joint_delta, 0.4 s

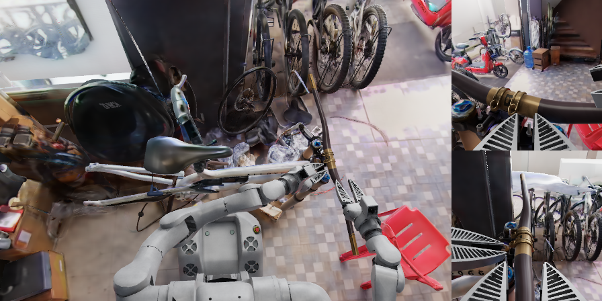R joints -140 -22 57 -133 44 -32 26, 405 -488 1254, 90 9 -42, 10 -100 0, 44. L joints 43 -5 72 -84 -38 35 12, 483 -423 1217, 44 -80 -41, -89 -44 -9, 17. Camera 18 7 2434, 42 -2 -91, -3 -100 1

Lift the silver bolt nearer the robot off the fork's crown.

R500500500500500500500502 L496482505536507481488499
